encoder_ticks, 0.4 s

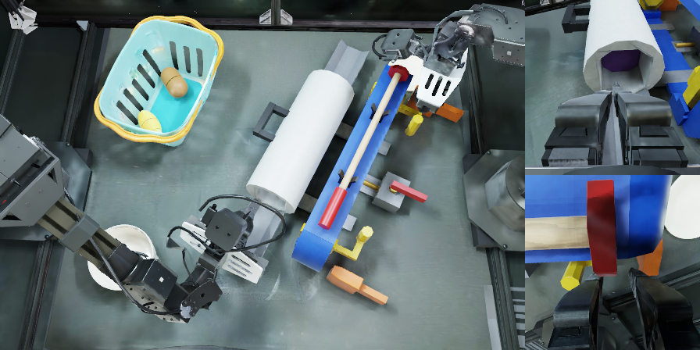R joints -40 -15 41 -1 62 -14, 170 -287 101, 0 0 -100, 89 -45 0, 26. L joints -34 30 18 68 77 -133, -56 45 86, 79 -44 -43, -50 -87 -2, 0. Camera -280 9 855, 36 2 -93, 2 -100 -1
1587,1882,2519,2033,2754,1887,26,1661,2384,2253,2827,2920,530,0

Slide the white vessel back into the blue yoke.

1587,1882,2519,2033,2754,1887,26,1716,2156,2266,2661,2856,751,0
